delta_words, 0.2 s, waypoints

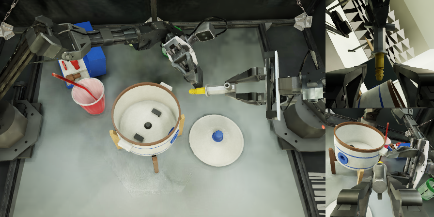R 158 529 315, -88 45 16, 4 -28 96, 22. L 84 563 347, 39 -13 -91, -46 -89 -7, 43. Camera 778, 0 90 44, 100 0 0

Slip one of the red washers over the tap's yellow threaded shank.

R right 1 down 19 near 30 tipnear 1 cw 3 tipright 2 close 22 L left 13 down 6 away 26 tipaway 1 ccw 1 tipleft 1 open 1
